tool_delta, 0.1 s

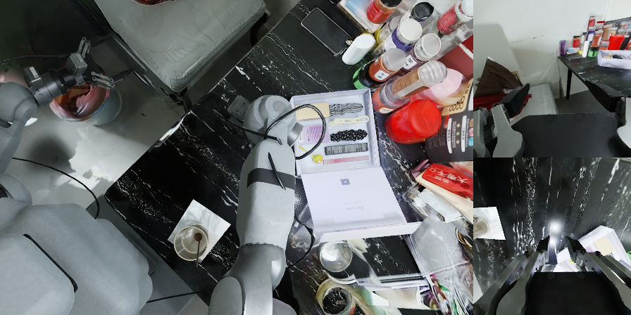R 48 1049 141, 0 100 0, 56 0 83, 34. L -297 1047 380, 81 28 51, 53 1 -85, 100. Camera 1197, 0 100 10, 100 0 0

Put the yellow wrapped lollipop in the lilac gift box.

done
